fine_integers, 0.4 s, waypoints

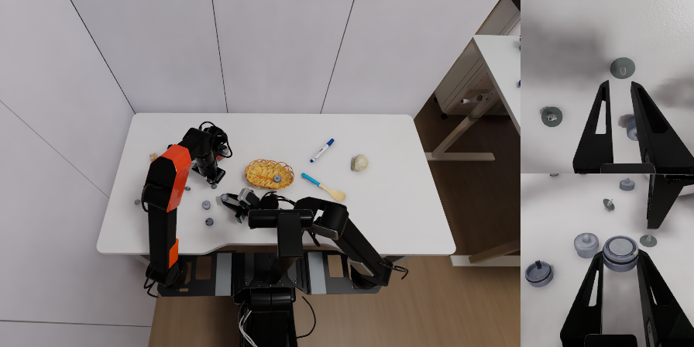R 229 146 55, 43 89 -15, 90 -43 0, 26. L 307 206 37, 0 0 -100, -50 -86 0, 18. Camera -167 38 937, 49 -1 -87, 0 -100 1
22947,14635,5469,-16699,-10471,-14263,2560,30665,20569,3683,30314,-8196,-18,1820

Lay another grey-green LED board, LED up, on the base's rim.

22943,14638,5452,-16677,-10459,-14279,0,30504,20126,1490,30318,-8223,-61,1774
